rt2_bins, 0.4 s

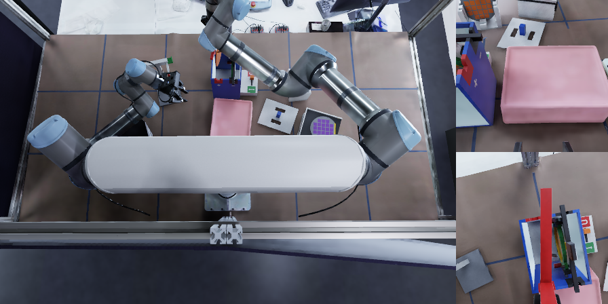R 649 32 502, 0 0 -100, -23 -97 0, 14. L 434 204 302, -7 -57 -82, -99 11 1, 42. Camera -141 -15 1607, 21 1 -98, -1 -100 -1

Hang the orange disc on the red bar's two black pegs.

0 128 128 126 128 128 133 255 128 128 128 128 128 129 133
